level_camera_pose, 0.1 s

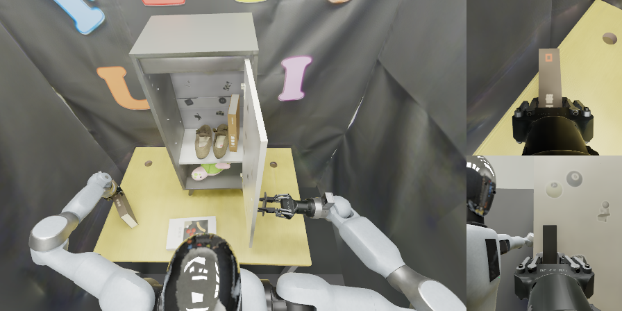R 84 725 361, -99 -17 0, 0 0 100, 30. L -701 1133 621, -21 94 29, 81 0 59, 41. Camera 1250, -2 78 63, 100 2 0
R521681340401483500500500600030 L325783405479594529581500559041

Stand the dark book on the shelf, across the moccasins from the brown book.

R521681340401483500500500600000 L325783405479593529581500559000
